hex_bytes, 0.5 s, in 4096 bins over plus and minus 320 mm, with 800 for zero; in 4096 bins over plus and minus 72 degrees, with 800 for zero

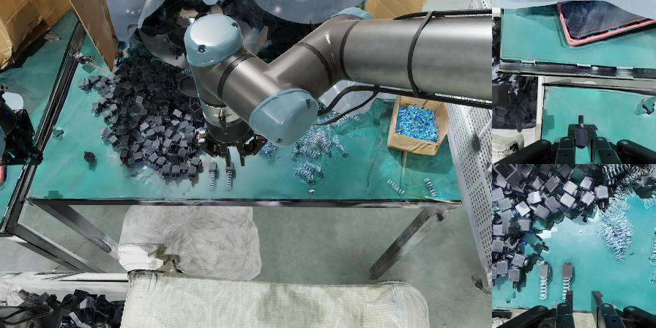R -68 631 370, 0 100 0, 100 0 0, 24. L -504 634 397, 0 100 0, -2 0 100, 16. Camera 716, -6 87 49, 100 7 0

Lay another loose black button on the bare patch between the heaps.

817B2281780380468DB89800800800800800800FF7
